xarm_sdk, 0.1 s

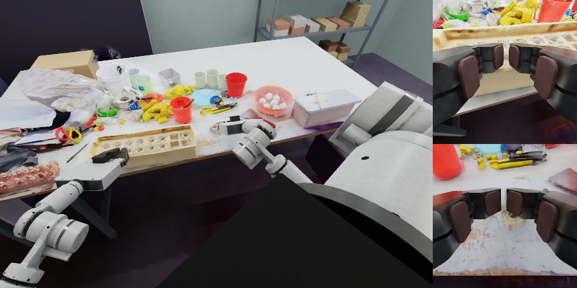R 593 -595 74, 71 -33 -62, -47 -88 -8, 13. L 750 -120 103, 63 -62 -47, -69 -72 1, 22. Base. Head -42 48. Camera 45 -42 785, 50 -45 -74, -67 -74 -1
right.set_servo_cartesian([593.4, -594.6, 74.1, -172.8, -51.1, -33.9])
right.set_gripper_position(106)
left.set_servo_cartesian([750.3, -120.3, 103.1, 179.0, -61.8, -43.1])
left.set_gripper_position(183)
base.move(0.0, 0.0, 0.0)
head.move(-42.1, 47.9)

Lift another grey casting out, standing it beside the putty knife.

right.set_servo_cartesian([592.9, -595.1, 70.2, -172.8, -51.1, -33.9])
right.set_gripper_position(107)
left.set_servo_cartesian([750.2, -120.4, 103.2, 179.1, -61.8, -43.2])
left.set_gripper_position(179)
base.move(-0.1, 0.0, 0.0)
